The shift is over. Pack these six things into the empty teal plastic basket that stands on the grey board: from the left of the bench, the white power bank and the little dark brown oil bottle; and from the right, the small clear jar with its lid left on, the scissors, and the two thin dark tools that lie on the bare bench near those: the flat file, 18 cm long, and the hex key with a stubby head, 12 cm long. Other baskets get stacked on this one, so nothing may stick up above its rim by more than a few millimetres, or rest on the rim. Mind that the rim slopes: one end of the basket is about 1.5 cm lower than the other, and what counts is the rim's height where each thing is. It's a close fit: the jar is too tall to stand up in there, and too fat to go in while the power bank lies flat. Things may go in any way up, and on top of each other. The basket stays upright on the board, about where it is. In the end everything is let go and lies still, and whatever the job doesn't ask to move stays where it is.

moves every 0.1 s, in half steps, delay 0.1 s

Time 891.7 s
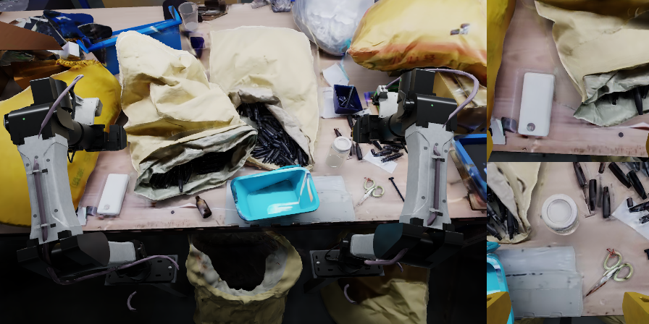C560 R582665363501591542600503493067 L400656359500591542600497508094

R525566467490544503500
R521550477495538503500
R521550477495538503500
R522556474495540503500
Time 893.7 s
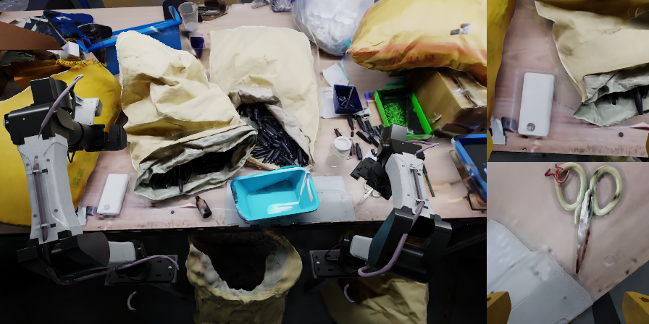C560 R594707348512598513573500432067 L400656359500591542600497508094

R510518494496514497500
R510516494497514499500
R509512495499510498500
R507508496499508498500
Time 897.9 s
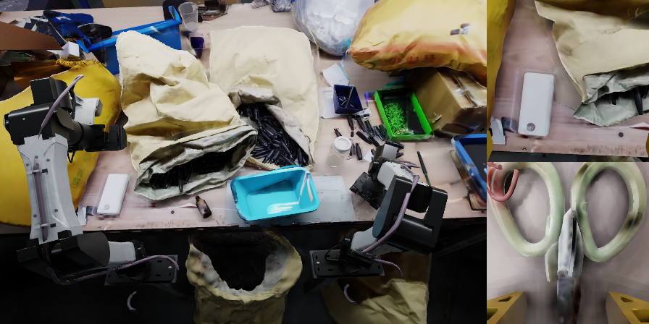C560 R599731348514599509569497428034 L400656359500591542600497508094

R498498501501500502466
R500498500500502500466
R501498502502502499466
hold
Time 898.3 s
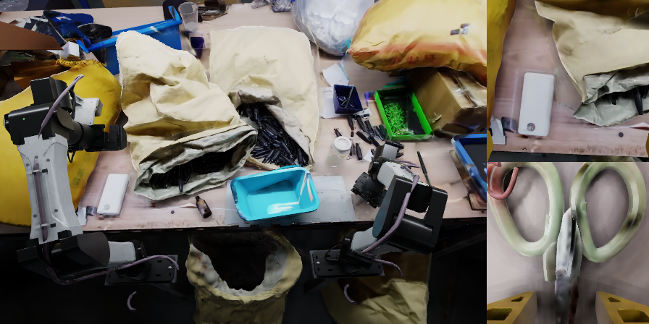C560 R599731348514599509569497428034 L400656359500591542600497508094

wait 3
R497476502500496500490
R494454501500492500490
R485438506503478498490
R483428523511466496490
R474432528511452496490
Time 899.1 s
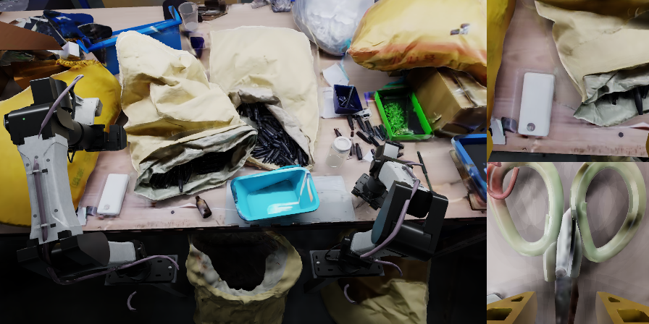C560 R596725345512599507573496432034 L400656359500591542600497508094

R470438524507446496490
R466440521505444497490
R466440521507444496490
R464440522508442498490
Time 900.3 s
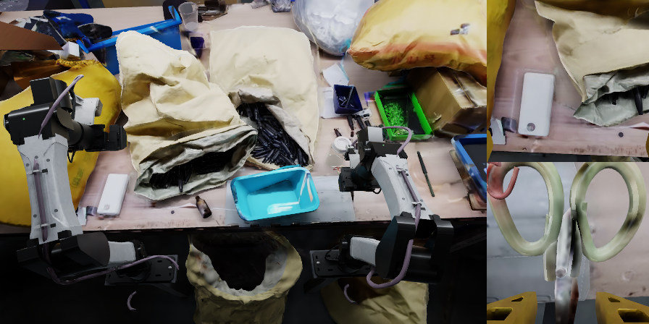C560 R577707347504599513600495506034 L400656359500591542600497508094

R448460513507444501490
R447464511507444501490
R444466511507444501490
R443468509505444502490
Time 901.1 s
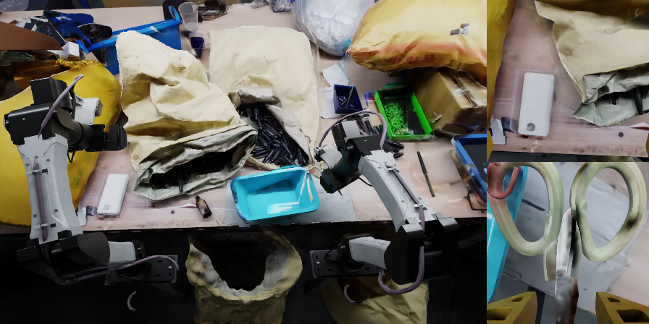C560 R560702347497599514582494557034 L400656359500591542600497508094

R438484507501444502490
R437484506501444502490
R437484506501444502490
R436484504501444502490
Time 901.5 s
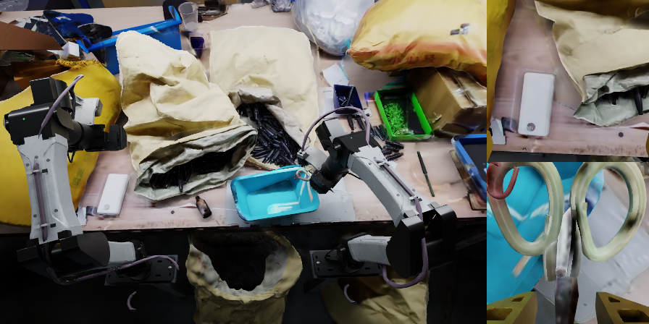C560 R551702347494599512563494577034 L400656359500591542600497508094

R436486504501444502490
R436486504501444502490
R436486504499444503490
R436486504499444503490
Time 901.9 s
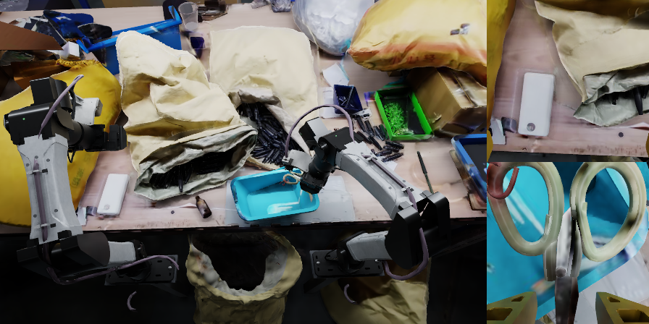C560 R542701347492599509540495591034 L400656359500591542600497508094

R440486504499448503490
R451486502499460503490
R457486501499464503490
R462488501500468504490
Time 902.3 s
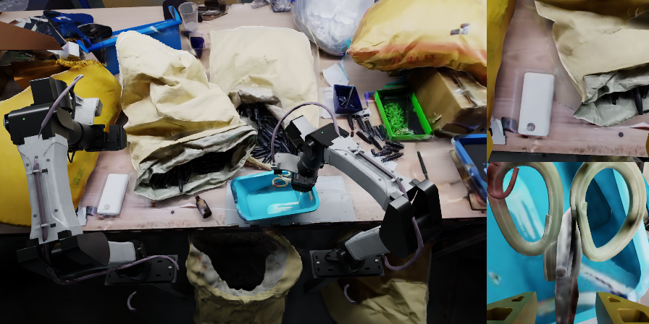C560 R535701347491599507520495598034 L400656359500591542600497508094

R463488500500470504490
R468488500499474503490
R470488501499478503490
R470488501499480503490
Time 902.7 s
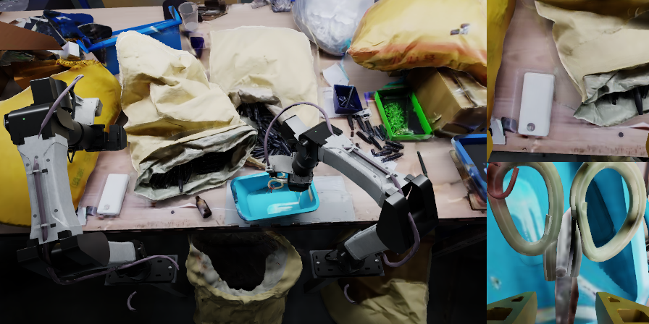C560 R532701347490599506509495599034 L400656359500591542600497508094

R472490500499480503490
R469488499499478503490
R475490500500482504490
R479490500500488504490
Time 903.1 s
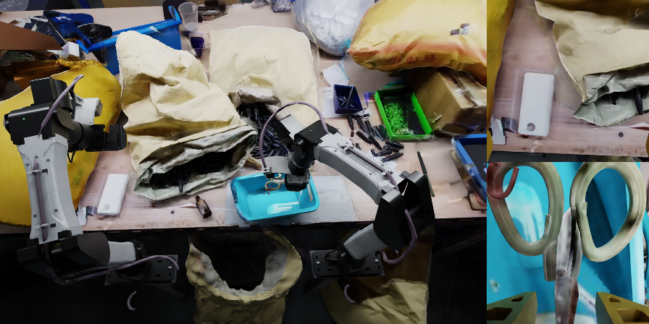C560 R529701347490599505501495600034 L400656359500591542600497508094

R486490499499492503490
R486490499499492503490
R486490499499494503490
R484490500499494503490
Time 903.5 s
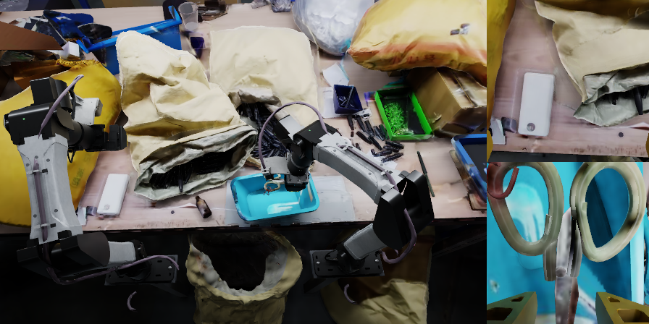C560 R529700347490599505500495600034 L400656359500591542600497508094

R488492500499496503490
R493496499
R497498499
hold
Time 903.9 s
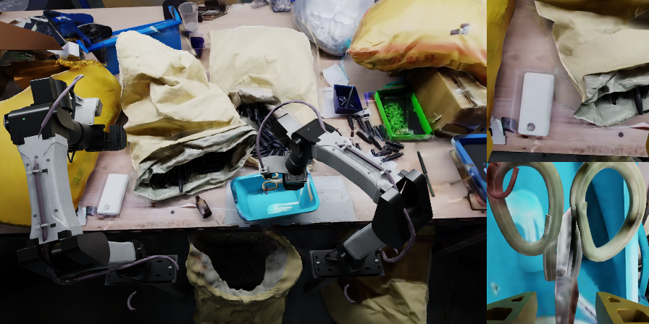C560 R528700347489599505498495600034 L400656359500591542600497508094

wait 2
R498520497
R496542493
R497570486497498499490
R502592476494500497490
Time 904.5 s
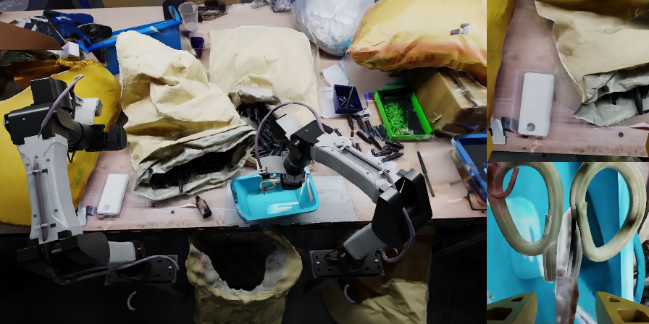C560 R526703348487599506497493600034 L400656359500591542600497508094

R504596475494500497490
R506588474493502495490
R508568477493504495490
R508558482495504496490
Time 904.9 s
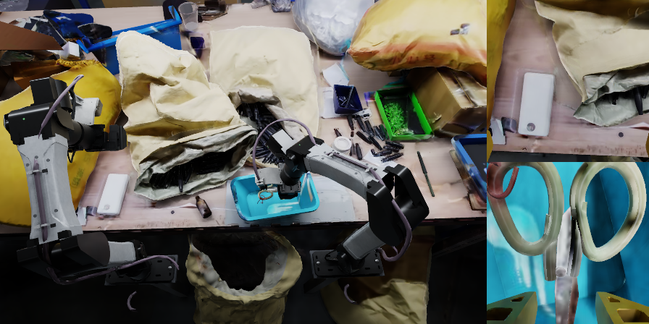C560 R524716346487599505494494600034 L400656359500591542600497508094

R507552484495504496490
R509550483495504496490
R510546485495506496490
R514540488495506496490
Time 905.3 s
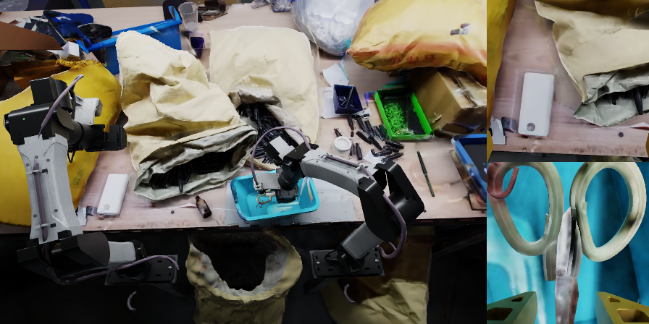C560 R524721346486599505494494600034 L400656359500591542600497508094

R512536489495506496490
R514530488495506496490
R514528488495506496490
R512530489495504496490
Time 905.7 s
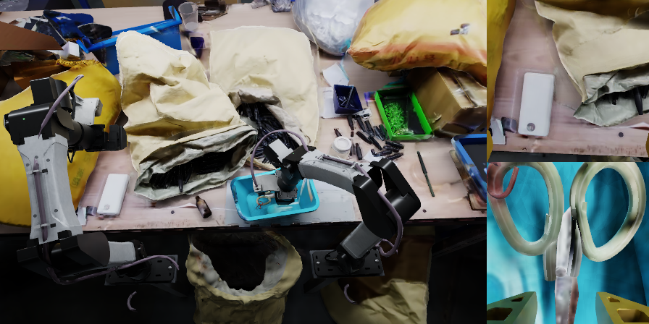C560 R523724346487599505494494600034 L400656359500591542600497508094

R512534489496504497490
R514530488495504496490
R515524485495504496490
R514518488496504497490
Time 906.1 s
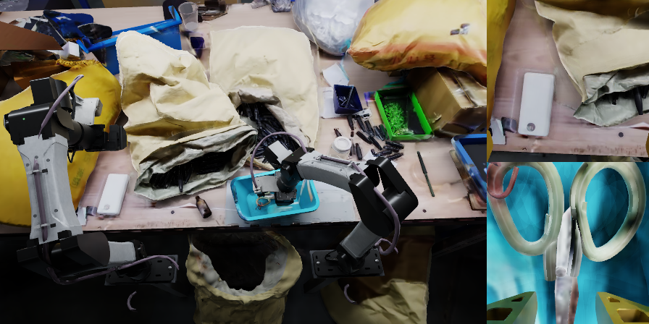C560 R523726346487599505494495600034 L400656359500591542600497508094

R514516488498504497490
R514516488496504497490
R514514488498504497490
R511510491
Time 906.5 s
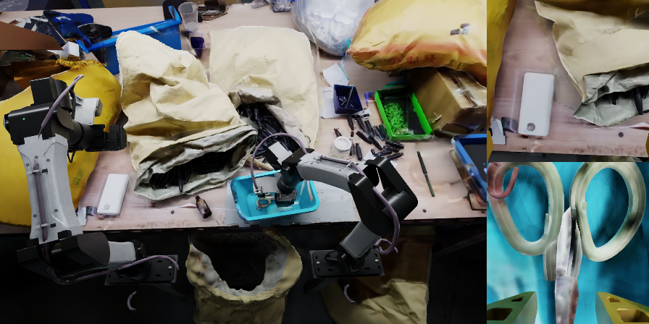C560 R524728345488599504495495600034 L400656359500591542600497508094

R507506496
hold
hold
hold
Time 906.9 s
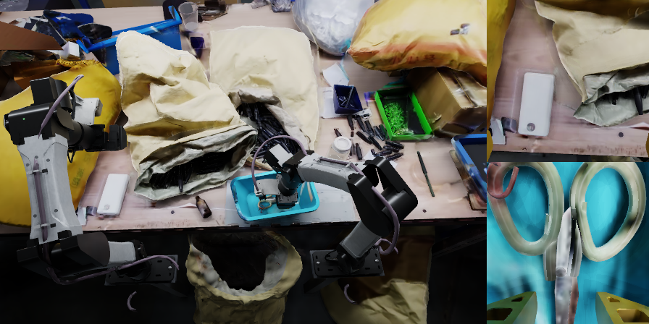C560 R525729344488599503496496600034 L400656359500591542600497508094

hold
R501498502
hold
R501496502
R499496503
hold
R499496503
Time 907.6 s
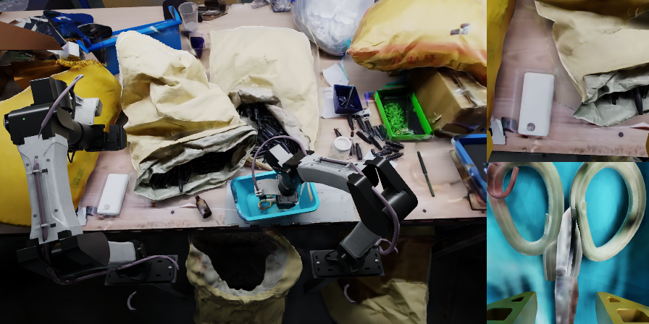C560 R525729344489599504496496600034 L400656359500591542600497508094

R499496503500500500514
R498496501500500500509
R498496501500500500508
R498496501
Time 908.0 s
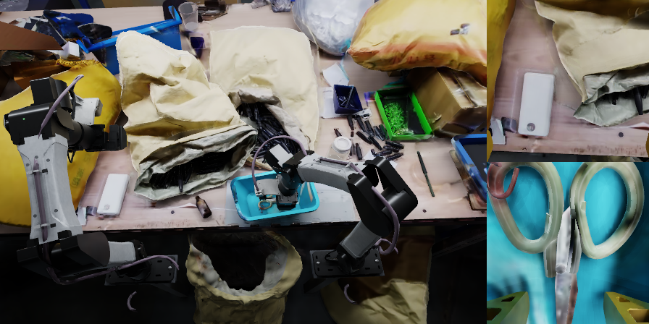C560 R525729344489599504496496600043 L400656359500591542600497508094

R498496501
R497496504
R497496504
R497496504
R496496505
R496496505
R497498504
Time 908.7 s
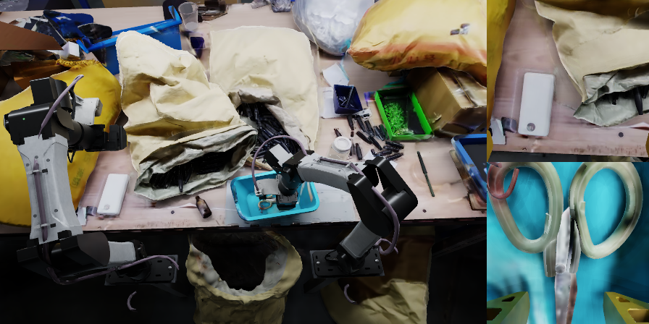C560 R525728345489599504496496600043 L400656359500591542600497508094

hold
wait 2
R500492500
R500484500
R498470501
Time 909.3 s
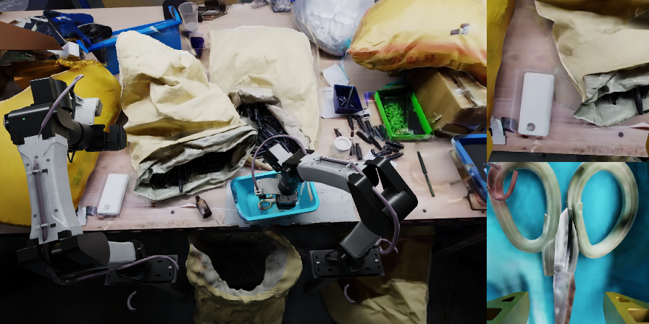C560 R525727344489599503496497600043 L400656359500591542600497508094

R497458504
R496434505
R496416505
R508402509505506504500
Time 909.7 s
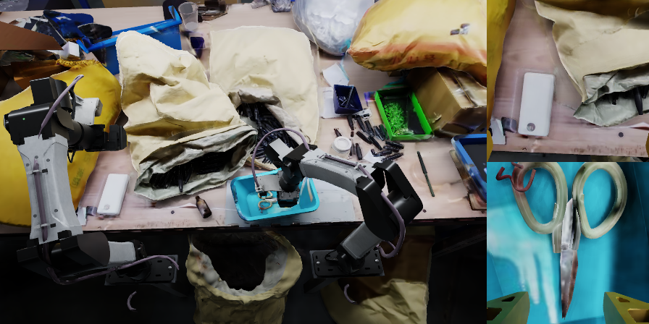C560 R526718344490600502496498600043 L400656359500591542600497508094

R520400512505510504500
R548432512503520505500
R570464514502530503500
R580488508498532501500
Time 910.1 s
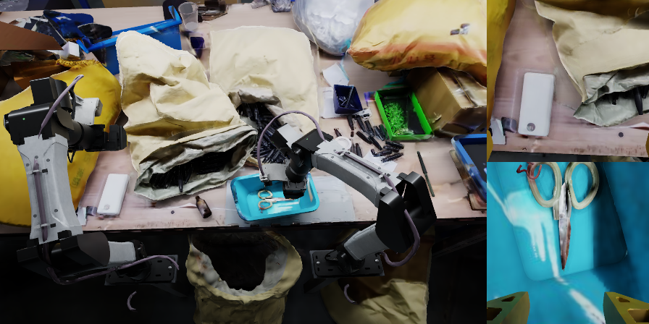C560 R531703346488599506505494600043 L400656359500591542600497508094

R584502499496532500500
R590512493493532499500
R588516490493530499500
R585516489493528499500
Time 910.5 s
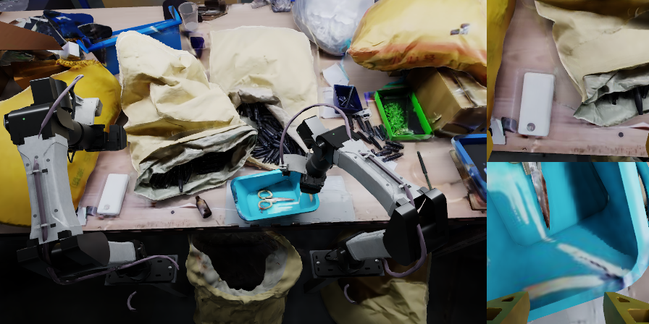C560 R547701348489599510527493596043 L400656359500591542600497508094

R586516486491528500500
R583516488491526500500
R583516488492524502500
R582518486492524502500
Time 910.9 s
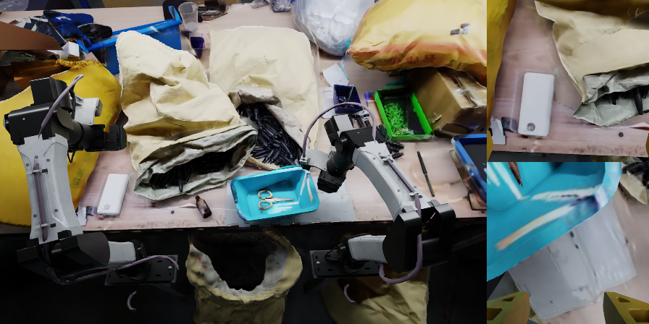C560 R560701349492599511543493590043 L400656359500591542600497508094

R577518486490524503500
R576520485491524505500
R577520486491524505500
R574522488492522507500
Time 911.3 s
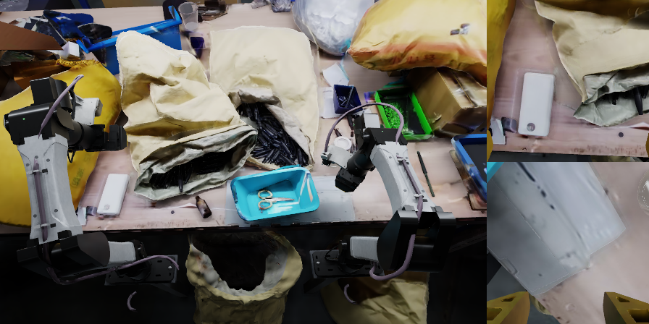C560 R575701349495599512559493581043 L400656359500591542600497508094

R572524489492522507500
R574526493492524507500
R571524497493524508500
R573520503495524507500
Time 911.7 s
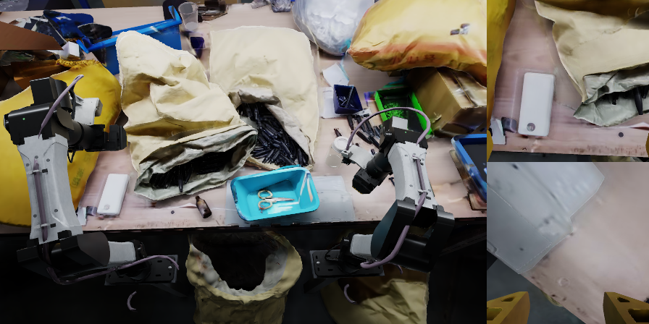C560 R590703347496600509573497568043 L400656359500591542600497508094

R578518509499526507500
R577516510501524506500
R578518509501526506500
R578518509501526506500
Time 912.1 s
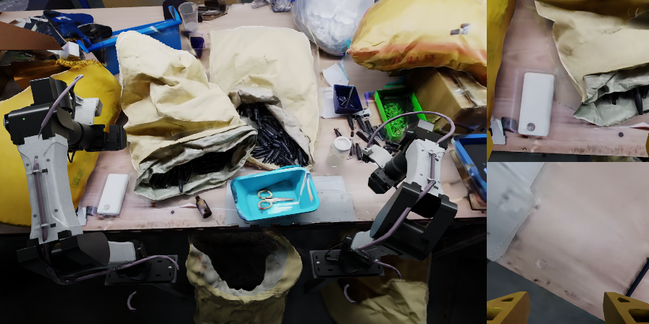C560 R602704348498600509582497557043 L400656359500591542600497508094

R578520509501526506500
R573520507499526507500
R566520507499524507500
R557518507501520506500
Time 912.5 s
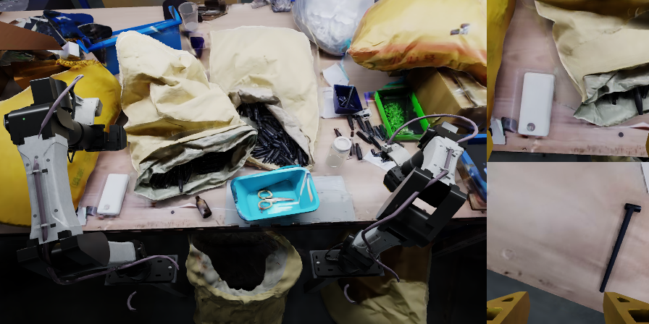C560 R614706348498600509590498544043 L400656359500591542600497508094

R547518506501518506500
R535516505501514506500
R531516506501514506500
R528516505501512506500
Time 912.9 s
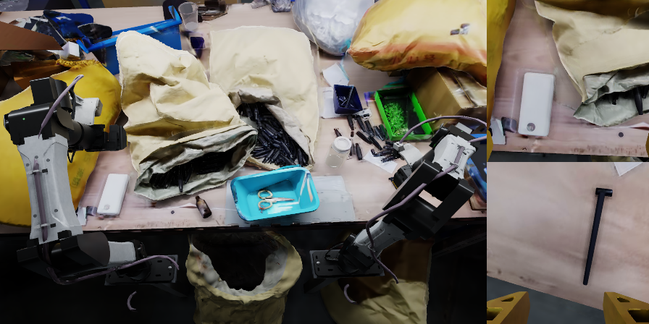C560 R621706349499600509593498537043 L400656359500591542600497508094

R525516504501512506500
R523518503501510506500
R521516504501510506500
R523516503501510506500
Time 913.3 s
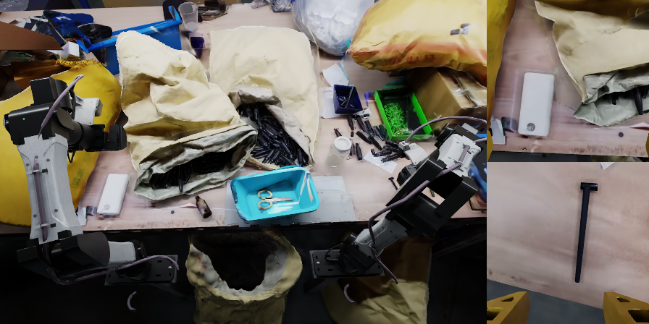C560 R624707349499600509594498533043 L400656359500591542600497508094

R523516503500510504500
R515516503500508504500
R511516503501506506500
R508516502501506506500
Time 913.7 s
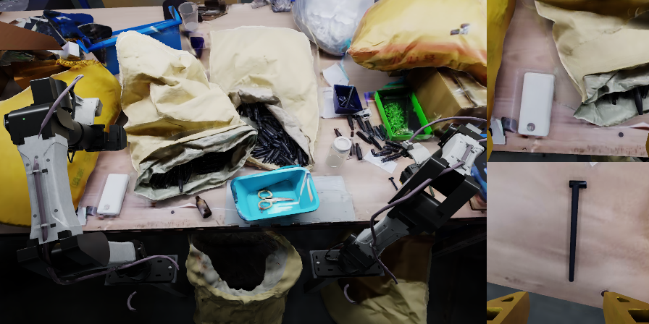C560 R626707350499600509595498531043 L400656359500591542600497508094

R507516501500504504500
R505516502500504504500
R505516502500504504500
R503514501501504506500
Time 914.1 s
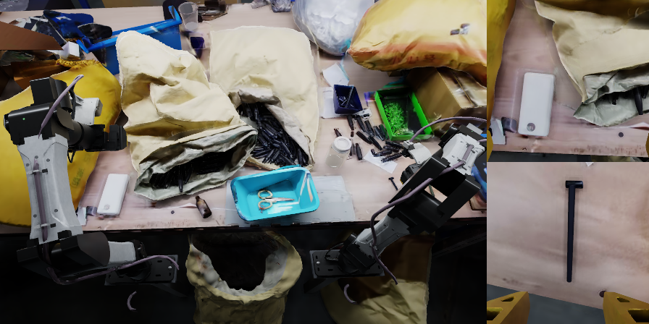C560 R627708350499600509596498529043 L400656359500591542600497508094

R500510500
R498504501
R497502502
hold
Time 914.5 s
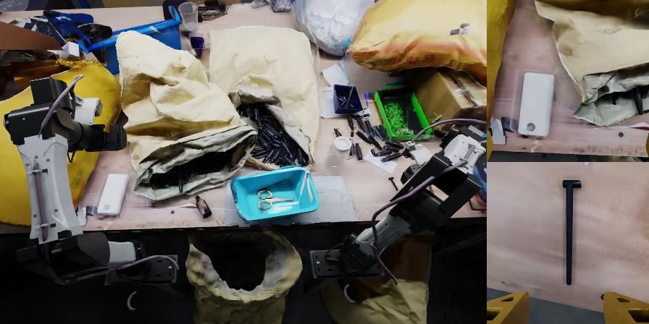C560 R627709350498599510596499528043 L400656359500591542600497508094

hold
hold
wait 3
R497526499
R496550500
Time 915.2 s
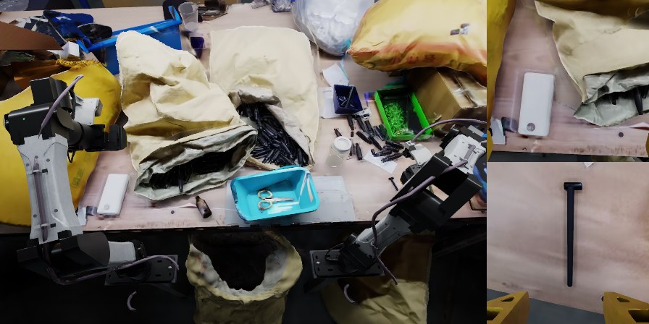C560 R628709351499599511596498528043 L400656359500591542600497508094

R488574495
R482580492494502506500
R483570491494502506500
R487556493495502503500
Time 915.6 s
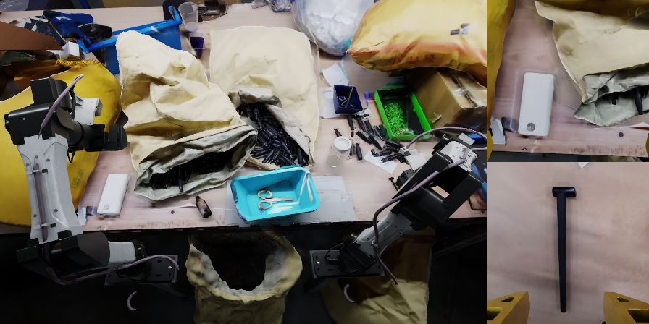C560 R628721351499599511596498527043 L400656359500591542600497508094

R489544497
R489538497
R487532498
R487528498
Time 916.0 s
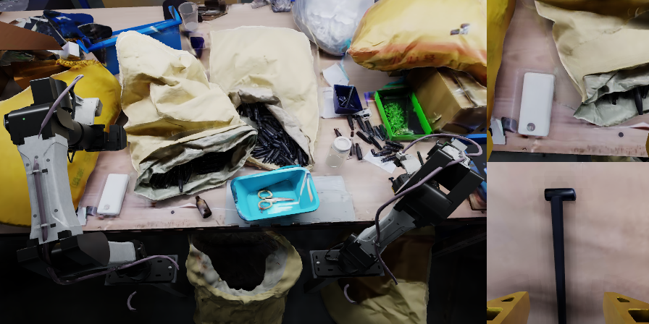C560 R628726351499599511597498525043 L400656359500591542600497508094

R487524498
R488524500
R488524500
R487524498
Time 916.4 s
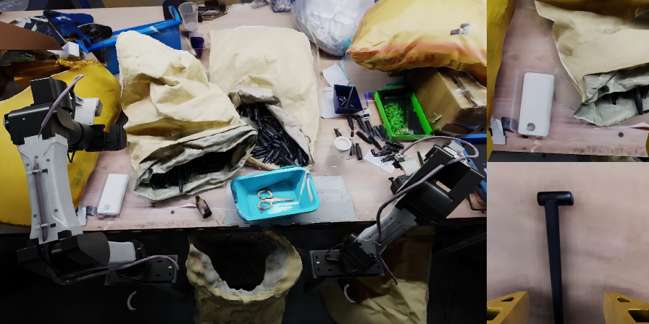C560 R629729352499599511597498525043 L400656359500591542600497508094

R486518496
R486514496
R486510496
R486508496
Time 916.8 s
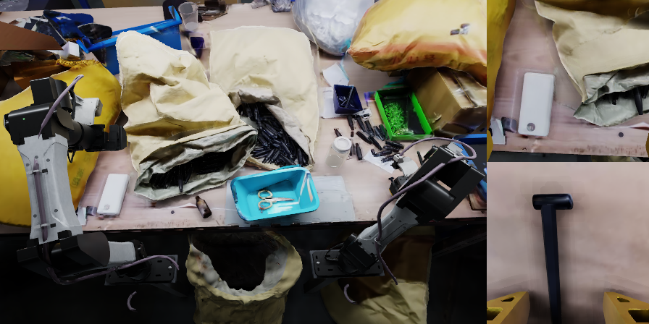C560 R629731352499599511597498525043 L400656359500591542600497508094

R486508496
R486508496
R489506497
R494504497
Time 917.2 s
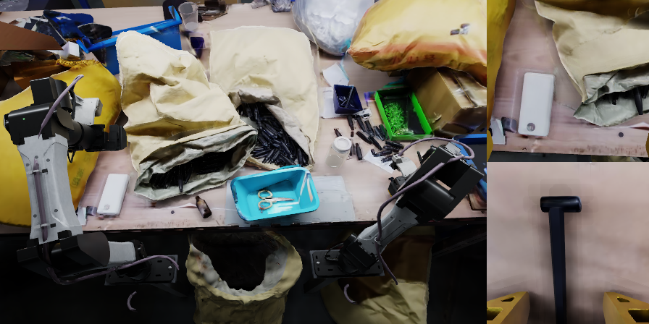C560 R628731352498599510597499526043 L400656359500591542600497508094

R494504497
R494504497
R494504497
R494504497
R494504497
R494504497
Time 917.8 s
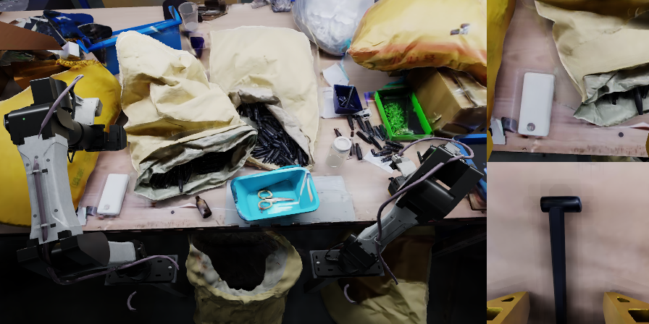C560 R628731352499599510597499526043 L400656359500591542600497508094

R494504497
R494504497
R494504497
R494504497499500503460
R494504497499500503460
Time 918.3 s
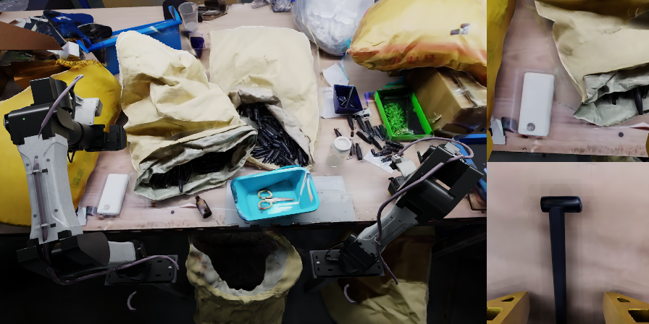C560 R627731352499599510596498526021 L400656359500591542600497508094

R496504497499500503479
R496504497499500503494
R498504497499500503494
R498504497499500503494
R498502497
R499502498
R499502498
hold
R493478499501498502494
R486454499500494500494
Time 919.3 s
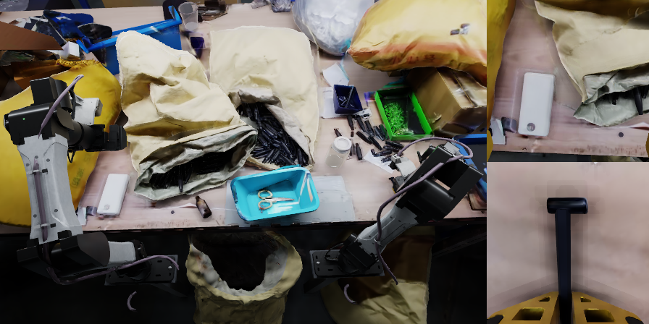C560 R627731352499600510596499527006 L400656359500591542600497508094

R461442496500484500494
R451430507505474493494
R450424512510468490494
R446426510510466490494
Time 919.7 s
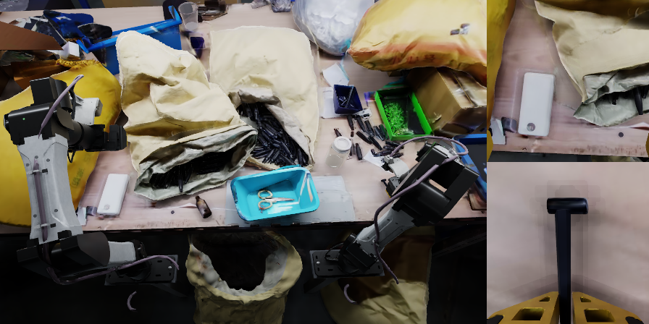C560 R616726349492600504593506536006 L400656359500591542600497508094

R442432507510466490494
R437434506510464490494
R464446509510474490494
R464448509511474491494
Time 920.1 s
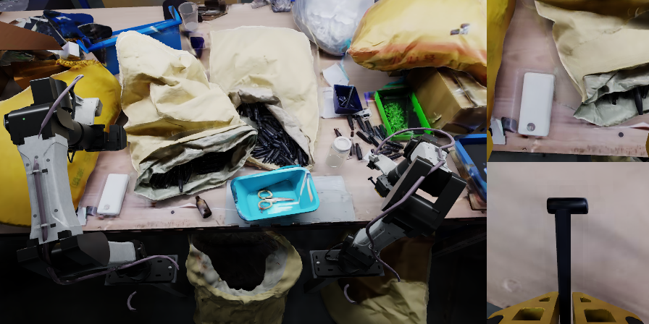C560 R604719348491600503586506551006 L400656359500591542600497508094

R453446506509472492494
R436438504509466492494
R461446508511476491494
R460450506512476493494
